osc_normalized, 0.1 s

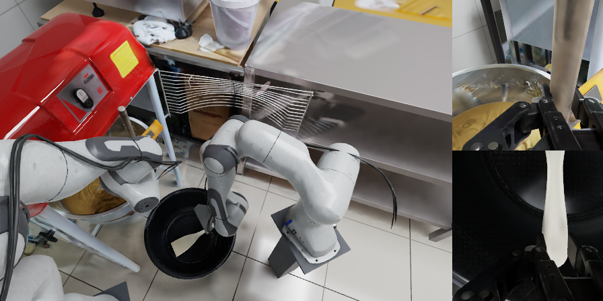R 245 -115 269, -4 8 -100, 100 7 -4, 28. L 488 102 816, 96 -3 -29, -6 -99 -12, 24. Camera -186 27 1598, 51 -23 -83, -41 -91 0

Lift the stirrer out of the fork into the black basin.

[0.001, 0.002, -0.057, 0.000, 0.000, 0.000, 0.99, 0.000, 0.000, 0.000, 0.000, 0.000, 0.000, 0.99]
